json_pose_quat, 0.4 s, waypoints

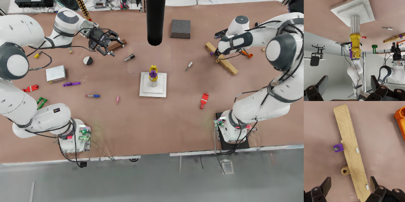R 468 -534 83, -1 -9 -100, 34 -93 8, 78. L 399 169 319, -49 -81 -32, 86 -51 -1, 84. Camera -177 11 1164, 29 -1 -96, -6 -100 0
{"right": {"position": [0.468, -0.534, 0.083], "rotation": [0.045, 0.984, 0.175, -0.014], "gripper": 0.078}, "left": {"position": [0.399, 0.169, 0.319], "rotation": [0.284, 0.706, 0.403, -0.509], "gripper": 0.084}}

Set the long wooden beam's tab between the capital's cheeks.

{"right": {"position": [0.445, -0.558, 0.102], "rotation": [0.069, 0.955, 0.289, 0.021]}}
